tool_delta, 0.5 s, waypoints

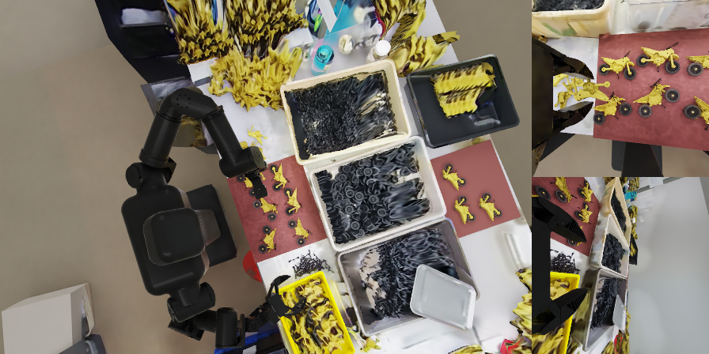R 134 1316 -294, 79 26 56, 58 0 -82, 94. L -36 1432 158, 10 99 4, -94 10 -32, 50. Camera 1511, 0 100 9, 100 0 0

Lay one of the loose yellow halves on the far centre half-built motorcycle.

L535504500499499556488
